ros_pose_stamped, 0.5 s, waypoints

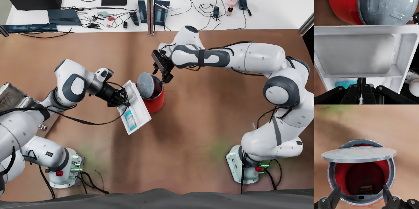R 411 -23 248, -22 44 -87, 90 44 0, 76. L 218 129 331, -17 -68 -71, 31 -73 61, 3. Camera -181 3 1245, 40 -2 -92, -2 -100 1
right_pose: {position: {x: 0.4109, y: -0.0230, z: 0.2484}, orientation: {x: -0.510, y: -0.821, z: -0.135, w: 0.218}}
right_gripper: {position: 0.0762}
left_pose: {position: {x: 0.2177, y: 0.1291, z: 0.3309}, orientation: {x: 0.918, y: 0.118, z: -0.139, w: 0.351}}
left_gripper: {position: 0.0026}

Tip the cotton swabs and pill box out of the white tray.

right_pose: {position: {x: 0.3885, y: -0.0436, z: 0.3020}, orientation: {x: -0.631, y: -0.716, z: -0.089, w: 0.285}}
right_gripper: {position: 0.0764}
left_pose: {position: {x: 0.2178, y: 0.1290, z: 0.3311}, orientation: {x: 0.918, y: 0.118, z: -0.139, w: 0.351}}
left_gripper: {position: 0.0002}
